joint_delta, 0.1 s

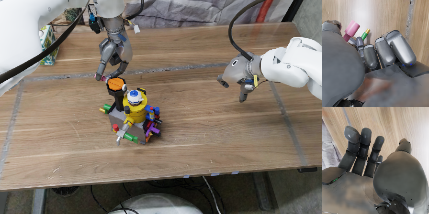R joints -34 -77 -21 -122 -31 18 55, 504 -275 208, -13 5 -99, 90 43 -10, 58, tips -67 129 239, -68 201 237, -92 134 186, -105 129 163, -107 127 139. L joints -49 5 137 -39 -32 -40 -63, 559 133 240, -30 75 -59, 59 -34 -73, 39, tips -74 136 220, -73 187 220, -36 153 135, -15 153 131, 1 157 123. Camera 23 -17 876, 55 -3 -84, -5 -100 0

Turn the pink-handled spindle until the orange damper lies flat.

R500500500500500500500502t500500500i500499500r500500500 L495508507483505506511499t500500500i500499500m500500500l500500500
